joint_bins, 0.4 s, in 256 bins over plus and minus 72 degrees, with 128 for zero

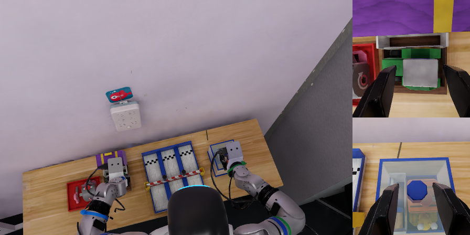R joints -26 -55 48 -1 71 15 -25, 336 -162 97, 76 15 -63, 20 -98 0, 39. L joints -20 48 -24 2 -82 47 42, 269 251 67, 44 18 -88, 14 -98 -13, 53. Camera -32 31 1159, 44 -1 -90, -5 -100 -1

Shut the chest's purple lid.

131 123 127 121 131 128 126 124 133 132 132 119 123 129 132 168
